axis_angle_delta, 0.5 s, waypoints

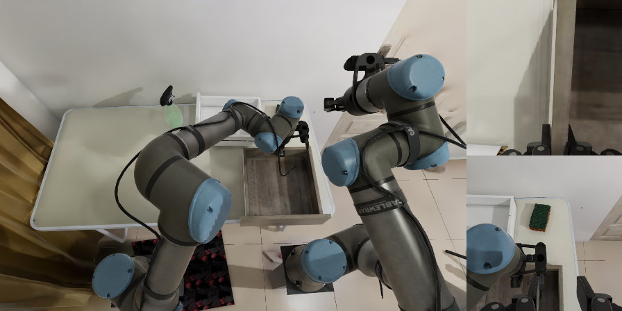R 373 -358 440, 51 1 -86, -2 -100 -3, 39. L 454 -250 67, 4 0 -100, -100 -1 -4, 14. Camera -84 -40 1028, 48 -2 -88, -6 -100 -1

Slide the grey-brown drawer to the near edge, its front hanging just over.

right position: 0.0 0.0 0.0; rotation: 0.12 0.61 -0.78 0.1; gripper: 3.9
left position: 0.5 0.0 -0.2; rotation: -0.02 0.31 -0.95 1.7; gripper: 0.0
